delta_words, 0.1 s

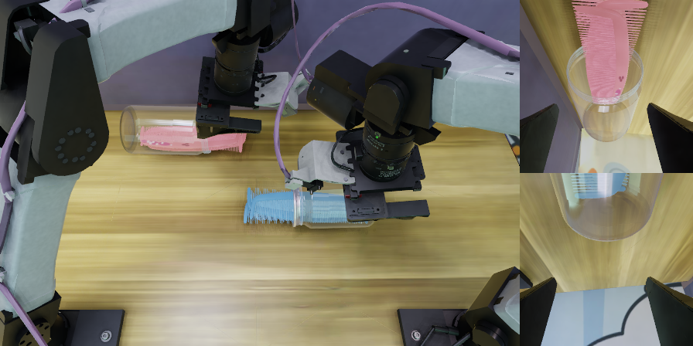R 206 463 263, 17 98 9, -1 -9 100, 86. L -92 474 421, -16 98 11, -2 11 -99, 86. Camera 572, 0 85 53, 100 0 0

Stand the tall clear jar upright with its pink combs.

R right 0 open 1 L left 12 down 25 away 2 tipnear 1 open 1
